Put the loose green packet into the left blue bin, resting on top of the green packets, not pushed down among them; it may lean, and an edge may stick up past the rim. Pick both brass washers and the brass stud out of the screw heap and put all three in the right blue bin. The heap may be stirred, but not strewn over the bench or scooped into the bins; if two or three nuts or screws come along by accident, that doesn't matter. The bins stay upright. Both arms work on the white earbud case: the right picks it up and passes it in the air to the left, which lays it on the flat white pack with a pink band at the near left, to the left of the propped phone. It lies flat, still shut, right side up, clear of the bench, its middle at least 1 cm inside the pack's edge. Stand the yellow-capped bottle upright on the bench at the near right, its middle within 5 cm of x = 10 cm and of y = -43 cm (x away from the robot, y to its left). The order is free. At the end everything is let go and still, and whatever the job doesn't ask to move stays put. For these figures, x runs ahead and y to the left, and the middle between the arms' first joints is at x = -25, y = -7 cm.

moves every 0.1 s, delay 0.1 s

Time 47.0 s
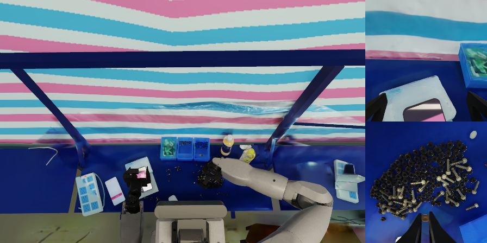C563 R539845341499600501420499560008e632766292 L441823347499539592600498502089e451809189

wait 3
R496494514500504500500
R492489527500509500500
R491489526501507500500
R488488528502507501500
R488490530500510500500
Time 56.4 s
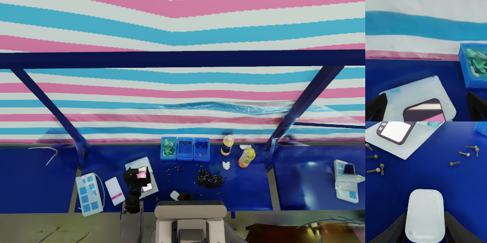C563 R490854314433552553561499579041e598807205 L441823347499539592600498502089e451809189

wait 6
R501490500
R501479501
R501471502
R501466505
R501478503
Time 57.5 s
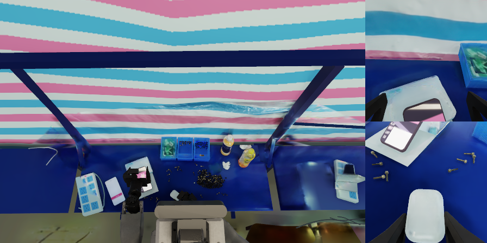C563 R490847315433554551561500579041e599807206 L441823347499539592600498502089e451809189

R499490501
R499497500
R500498500
R500498500
R500498500
hold
R506491510501493500490 L508500500499506501473
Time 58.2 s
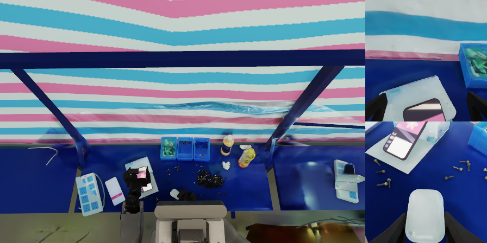C563 R490844315433553552561500579041e600807208 L441823347499539592600498502089e450809189

R511483520501486500490 L516499500498513503472
R520479534503484499490 L519499500497516504485
R523478541504485498490 L518498500497516504500
R515485528502489499490 L512497501498511503500
R515490527501488499490 L514497501498512504500
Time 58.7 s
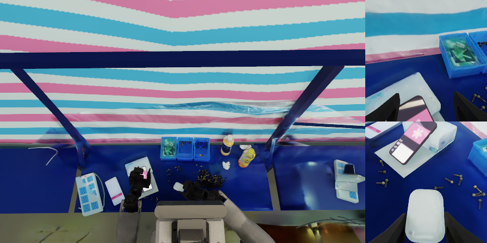C563 R496836325423553535541500591041e610805224 L449823347517543589598502481060e438809190

R513492524500485500490 L519498500497516504500
R512493523502489499490 L514498501498512503500
R511492521503497499490 L500497503500503502500
R510494518501492500490 L507498501499506502500
R510496519499485501490 L519499499497514503500
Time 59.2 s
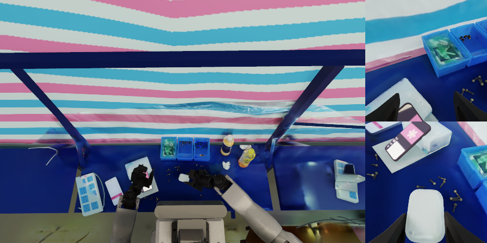C563 R502833333418553520524500597041e616803240 L455822347530547583593505464060e426808195

R513495526502491499490 L512499501498511503500
R513492527504498499490 L499496505501504503500
R510494519501491500490 L509498501499508502500
R512497522499484500490 L521500498497516503500
R513495527502491500490 L512499501498511503500
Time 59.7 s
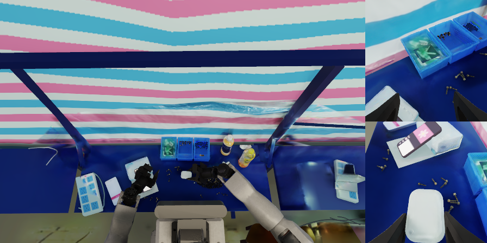C563 R506834339415553498500503600041e619800252 L466822345547551572582504443060e416807201

R509490524504499500490 L506496506499510504500
R501495505 L517499501497515504500
R497502495 L524500499496519504500
R497501497 L516495505498518505500
R498499499 L516496506498518505500
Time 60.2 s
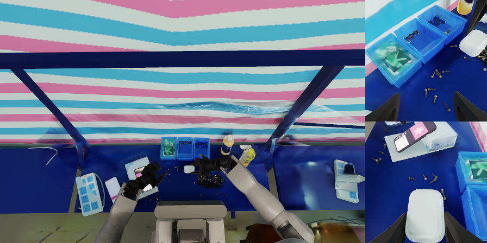C563 R509832346416554500500499600041e619798258 L473821345559556557566506426060e403806213

L519497503498518505500
L518496504498517505500
L517496505498517505500
L517496506498517505500
L516495507499517505500
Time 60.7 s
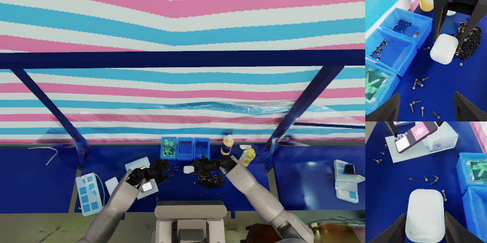C563 R509831346416554500500499600041e619798258 L485821344571563532538504408060e393802233

L509495507500511503500e492492532
L508495508500509503500
L509498504499510503500
L512498502498511502500
L507495506501506501500
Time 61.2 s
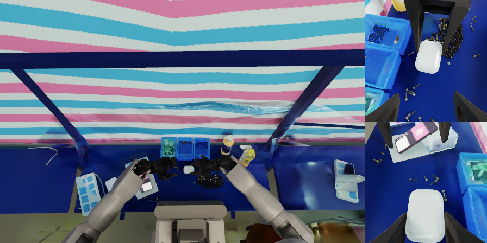C563 R509831346416554500500499600041e619798258 L492821344572568513517501401060e390799249

L505496506501505502500
L507499501499506501500
L508500500499506501500
L507497503500505501500
L507497503500506501500
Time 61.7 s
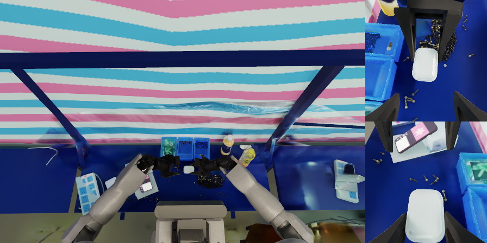C563 R509831346416554500500499600041e619798258 L495820345571570504506500400060e391798257

L506498503500505501500
L503498503
L501498502
hold
hold
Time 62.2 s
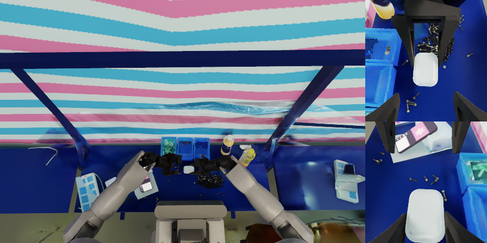C563 R509831346416554500500499600041e619798258 L496820346571571501501500400060e392798261

hold
L507510501500502500500
L513518502500504500500
L514518502500505500500
L511512502
L508509503
L507508502
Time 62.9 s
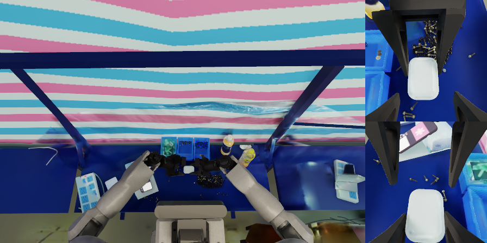C563 R509831346416554500500499600041e619798258 L502827346570571497496500400060e396799263

L507508500
L506506500
L504506501
L504507500
L505507500
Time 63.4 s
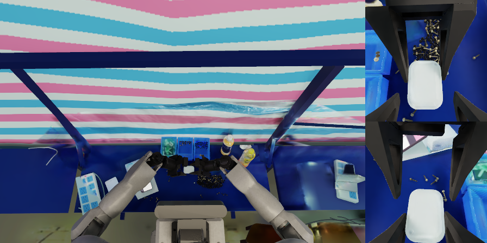C563 R509831346416554500500499600041e619798258 L504830346570571497496500400060e398801264

L504505500
L502502500
hold
L500501500500499500469
L500501500500499500469
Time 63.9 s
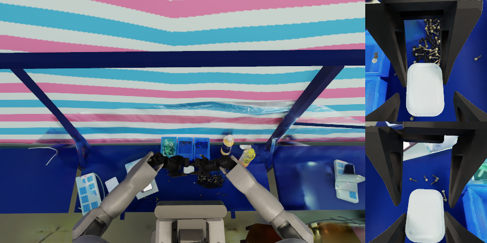C563 R509831346416554500500499600041e619798258 L505831346570571497496500400048e399801264

L500501500500500500482
L500501499500500500490
L500500500500500500490
L500500500500500500490
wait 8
R500500500500500500522
R500500500500499500522
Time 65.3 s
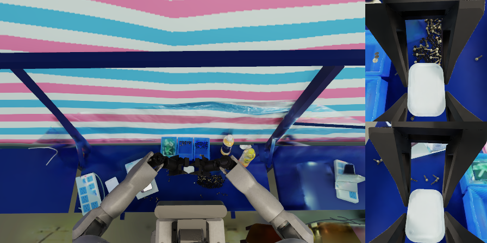C563 R509831346416554500499499600044e619798258 L505832346570571497496500400041e399801263

R500500500500500500515
hold
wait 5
R512493500 L485500499
R524485500 L470499498
R527486500 L467501498
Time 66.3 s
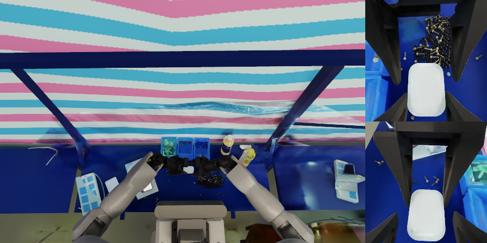C563 R510829346415553500499499600061e620797258 L503831346571571498496501400041e398801262

R529486500500502498495 L468503496500495501490
R528483496499504498495 L472501494500490500490
R527482493498504498500 L476502489499490499490
R530484495499505497500 L475505486498489500490
R530481497499507496500 L473504489498486501490
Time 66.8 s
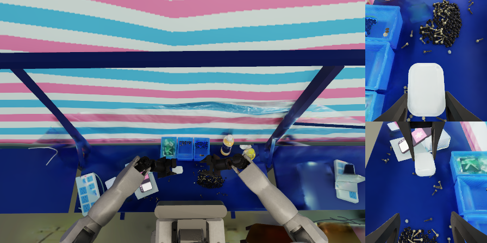C563 R525819346416554505505500600056e631789253 L487832345570570509511501401041e388797250

R527481495499506497500 L476503488499487500490
R528482493499506497500 L478504486499488500490
R530483494499507496500 L476505485498487500490
R528484494499506496500 L477504486498488500490
R529485496498506497500 L477505486499488500490
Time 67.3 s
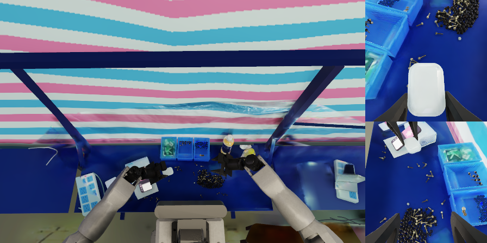C563 R539807344420558514517500598056e641780246 L474832342566571526535501406041e384796234

R531486497498507497500e516480483 L477504486499487500490
R531488498499507496500e515481483 L478504486498487500490
R531491498498507496500 L479505485498487500490
R532493500498507497500 L479503486499487499490
R531495500498507497500 L481503486499488499490
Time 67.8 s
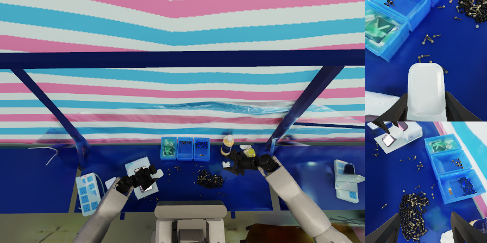C563 R552799345424561522529501596056e648771240 L462832338558571540555502416041e384794219

R533496503498507496500 L480504485498487499490
R534498504498507496500 L476503486498485499490
R530499505499506497500 L480503488499487499490
R529502506498506497500 L479504486499486499490
R533504508498507497500 L473503485499483499490e519497462
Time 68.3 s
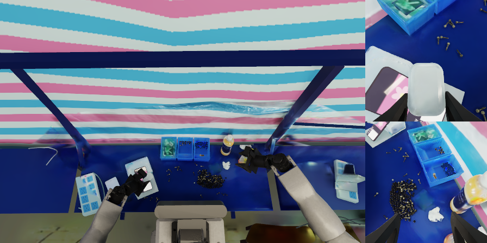C563 R569795349431565531540500592056e653763234 L449833333546571553575501434041e390793201

R523504506499505498500 L481502489499488500490e511496475
R520503506499504498500 L483505486498489499490
R522503507498504498500 L475500488499485499490
R517502505499503499500 L478499493501487500490
R518502506499503498500 L484505487499488498490
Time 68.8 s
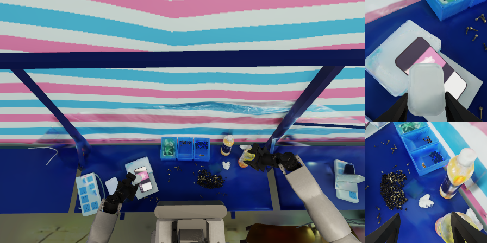C563 R581796353436568535548500588056e654760232 L435833329529571564590502456041e399793188

R518502505499504498500 L477503487499484498490e526500475
R513502503e499501498 L477499493500487500490e516499483
R514502504499503499500 L484503489499489499490
R515502505499503499500 L478503489499485499490
R517502505499503499500 L468503491500479500490
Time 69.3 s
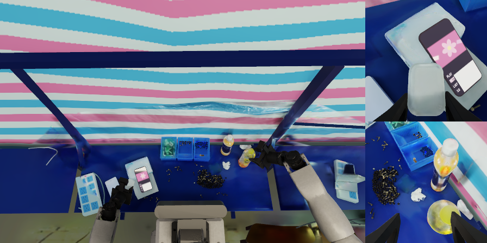C563 R586796355438569537551500586056e655760232 L425834325517571568597501475041e409794179

R516501505499503498500 L474508489499480498490
R513502503 L475513492500481498490
R511502503500502499500 L471518494500481499490
R508501502 L479514496500487499490
R508502502500502499500 L484516500501487499490e522508505
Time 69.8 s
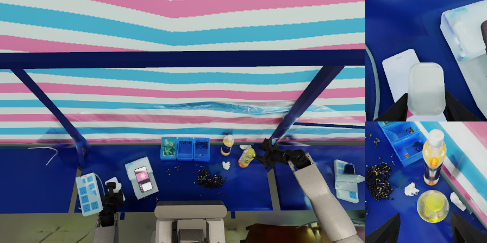C563 R592796357440570539555500584056e655759232 L410840320493572569600501509041e430798175

R509502503 L481519503501484500490e527511509
R507502502 L485524504501489500490
R504501501 L496528502501496498490
R502500501 L498520501
L498512501
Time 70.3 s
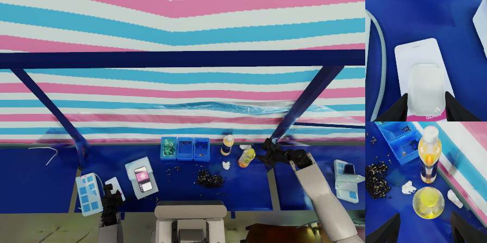C563 R594796358441570540556500583056e655759231 L405850320483571568597500525041e439802178

L499506500
L499504500
L499503499
L499503499
L499503499499500501516
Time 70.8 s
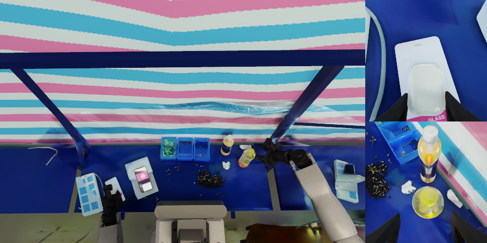C563 R594796358441570540556499583056e655759231 L404851321482570569597500525041e439802178

L499503499499500501516
L500502499499500500511
L500498501
L500498501
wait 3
L500489500
L500480500
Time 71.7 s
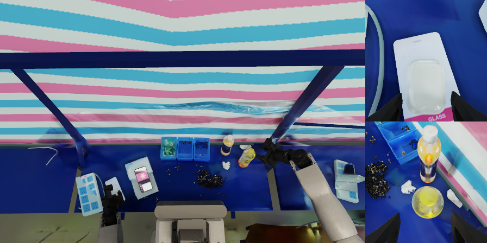C563 R594796358441570540556499583056e655759231 L404853320483572567597500525055e438802178

L500477501e492496496
L500481501e491496496
L500487499
L500490498
L500491498
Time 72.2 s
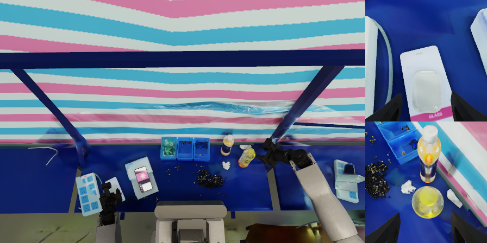C563 R594796358441570540556499583056e655759231 L404843321482571568597501525055e435801177

L500493498
L500493499e491496496
L500493499e489495496
L499493499
L500495499
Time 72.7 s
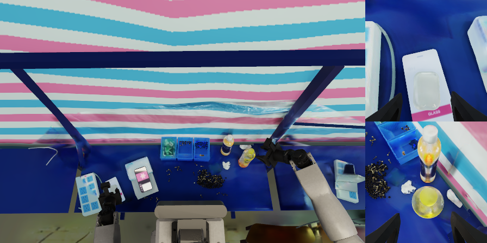C563 R594796358441570540556499583056e655759231 L404839321482571568597501525055e433801177

L500498499
hold
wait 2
R494511506
R489522513
R486521516
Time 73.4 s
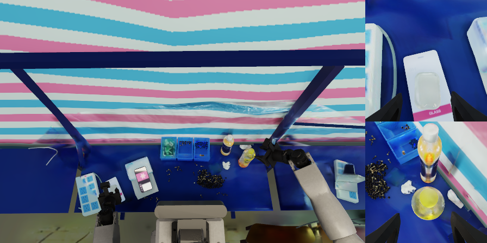C563 R593800358441571539556500583056e655760233 L404839321482571568597501525055e433800177

R488512517
R493502514
R495501510
R494505507
R496504505
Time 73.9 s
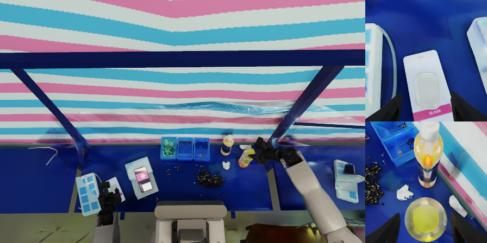C563 R588807363441571540556499583056e652765238 L404839320482571568597501525055e433800177

R498501502
R500499501500501500460
R500499501500501500460
R500499501500500500474
R500499501500500500489
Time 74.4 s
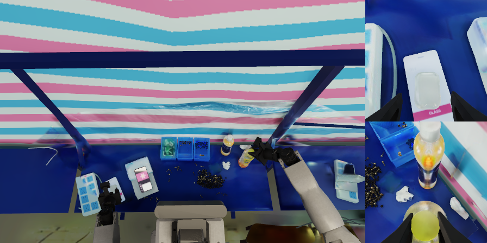C563 R587808364441570540556500583026e651766239 L404839320482571568597501525055e433800177

R500499501500500500489
R500499501500500500489
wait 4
R500493500
R500486500
R501481501
R498480499
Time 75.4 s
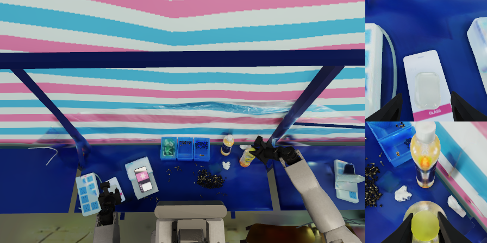C563 R588805365442571540557499582026e652765239 L404839320482571568597501525055e433800177

R498489498
R498497498
R499501498
R498501498
R499500498
R499500498
R499500498
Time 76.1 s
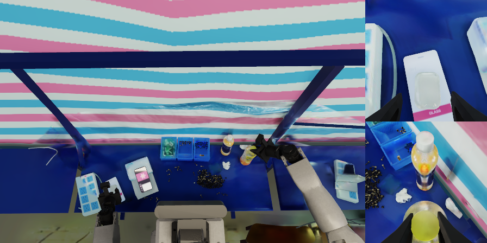C563 R588801365442571540557499582026e653763239 L404839320482571568597501525055e433800177

hold
hold
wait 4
R502499485
R504497471
R503501472e505490474
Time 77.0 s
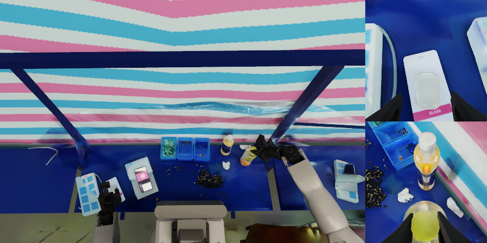C563 R588799362442570541557499582027e653762236 L404839320482571568597501525055e433800177

R503506464e502492466
R504507458
R503506464e497498463
R504508458e493502456
R505509452e489505449
